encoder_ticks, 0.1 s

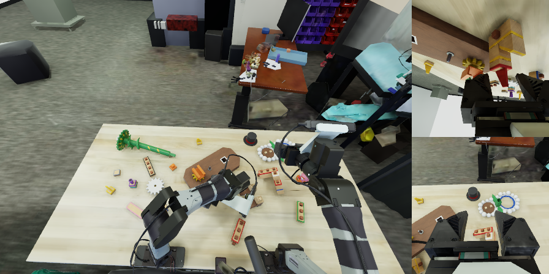R joints 1 62 74 -39 2 1, 361 -247 325, 89 -1 -45, -1 -100 0, 57. L joints -54 101 76 -72 -31 58, 252 74 90, 35 40 -85, -89 44 -16, 56. Camera -58 76 865, 63 1 -78, 4 -100 2
2063,2749,2888,1603,2069,2056,57,1438,3200,2916,1223,1692,2713,56

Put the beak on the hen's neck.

2059,2745,2907,1601,2066,2049,58,1545,3135,2926,1219,1768,2569,58
